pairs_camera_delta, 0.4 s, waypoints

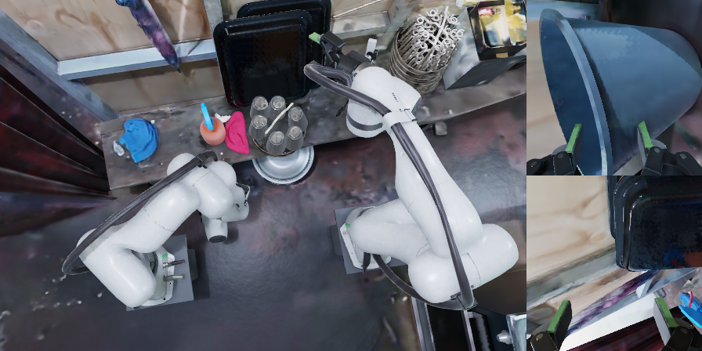R 133 -353 1135, -68 -57 45, 6 57 82, 85. L -240 9 1818, -18 -71 68, 12 67 73, 59. Camera 1999, 0 -16 -99

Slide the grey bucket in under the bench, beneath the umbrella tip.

R: position x=+0 y=+0 z=+0 grip=+1 | L: position x=-12 y=-53 z=+8 rotation rx=+11.1 ry=-2.5 rz=+0.0 grip=+1
